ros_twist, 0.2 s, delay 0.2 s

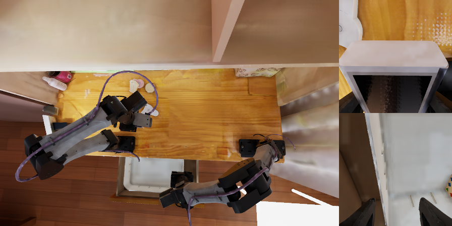R -146 24 149, 19 13 -97, 2 99 14, 44. L 102 243 282, -3 7 -100, -100 6 4, 57. Camera 6 -8 1037, 18 11 -98, 3 -99 -10

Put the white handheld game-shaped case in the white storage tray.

right_twist: {linear: {x: -0.145, y: -0.015, z: 0.034}, angular: {x: 0.18, y: 0.05, z: -0.31}}
right_gripper: {position: 0.025}
left_twist: {linear: {x: -0.094, y: -0.028, z: -0.001}, angular: {x: 0.05, y: 0.03, z: 0.16}}
left_gripper: {position: 0.016}
